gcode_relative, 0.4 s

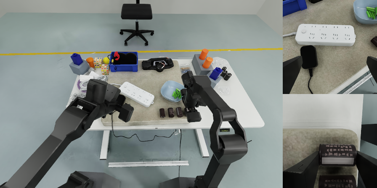R 376 -240 86, 1 -18 -98, -100 -8 1, 44. L 324 111 231, 67 -35 -65, -46 -89 0, 85. Camera 9 11 733, 58 1 -81, 5 -100 2

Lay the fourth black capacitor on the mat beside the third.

T1 G91 G1 X-0.3 Y0.8 Z16.5 A-0.1 B-0.2 C0.2 S63.6
T2 G91 G1 X0.0 Y0.0 Z0.0 A0.0 B0.0 C0.0 S85.6
